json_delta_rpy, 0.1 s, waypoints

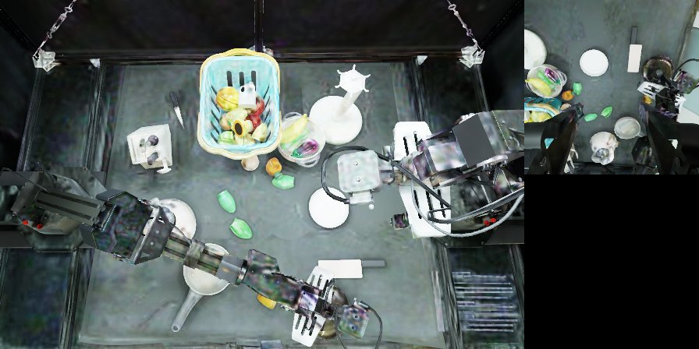R -62 -201 353, 0 9 -100, -100 -4 0, 61. L -234 -138 30, -17 -42 -89, 93 -37 0, 25. Camera -205 2 910, 31 -1 -95, -1 -100 1

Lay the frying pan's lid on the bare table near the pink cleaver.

{"right": {"position": {"x": -0.3, "y": -0.1, "z": -0.5}, "rotation": {"roll": 0.0, "pitch": -0.1, "yaw": 0.0}}, "left": {"position": {"x": -2.0, "y": 1.0, "z": 1.0}, "rotation": {"roll": 0.6, "pitch": -0.2, "yaw": -1.0}, "grip": 0.00}}
